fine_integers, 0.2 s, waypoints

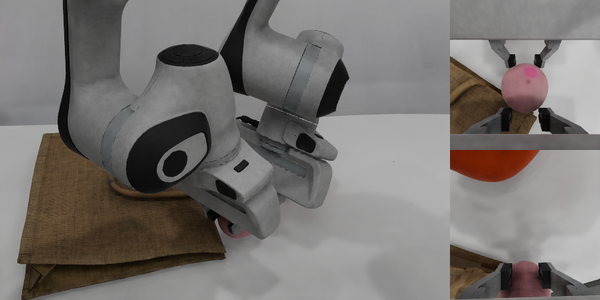R 364 -56 49, -36 38 -85, -72 -70 -1, 33. L 309 0 64, 15 -14 -98, -72 -69 -1, 34. Camera -233 24 516, 85 -4 -52, -5 -100 0
36364,-5562,4949,-26094,11006,7259,3260,30882,20,6406,28085,-11931,2950,3424

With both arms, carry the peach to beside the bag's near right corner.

35914,-5119,10222,-25812,10951,7929,3322,31741,-886,12406,27685,-11749,3817,3420
